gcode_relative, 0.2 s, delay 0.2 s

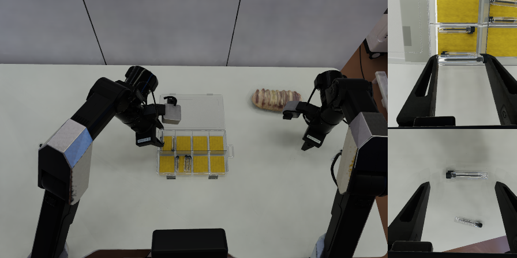R 374 -354 43, 1 1 -100, 85 -53 0, 69. L 365 68 74, 0 -43 -90, -100 -2 1, 49. Camera 11 8 850, 43 -4 -90, -1 -100 4

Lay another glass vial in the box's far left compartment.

T1 G91 G1 X0.5 Y-0.1 Z-0.2 A0.0 B0.0 C0.0 S69.5
T2 G91 G1 X-0.6 Y-0.1 Z-0.1 A0.0 B0.0 C0.0 S38.8
